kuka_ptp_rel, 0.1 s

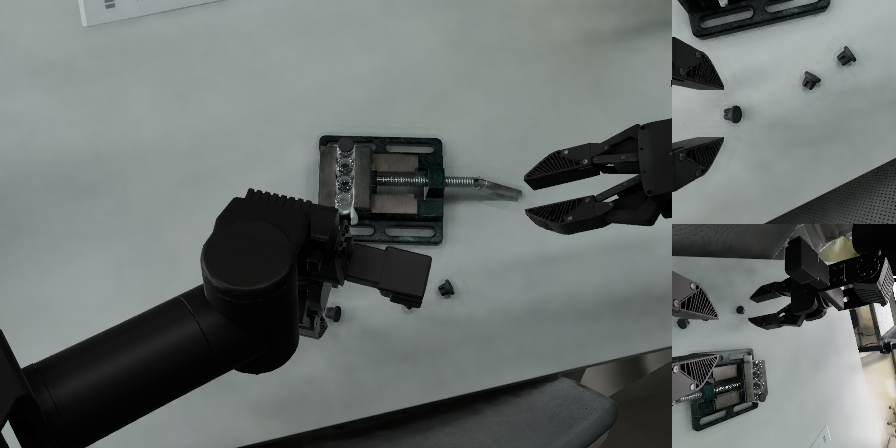R joints -41 -74 59 -99 -53 8 50, 445 -207 192, 16 82 -54, 96 -27 -12, 34. L joints -66 24 -92 -94 -10 43 -69, 420 23 41, -5 -9 -99, -89 46 0, 46. Camera 158 66 1095, 31 -7 -95, -22 -97 0

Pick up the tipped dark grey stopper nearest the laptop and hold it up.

R: GRIP(34.2)
L: PTP_REL {A1 0.22, A2 -0.13, A3 -0.05, A4 0.49, A5 -0.03, A6 -0.29, A7 0.21}
L: GRIP(33.1)
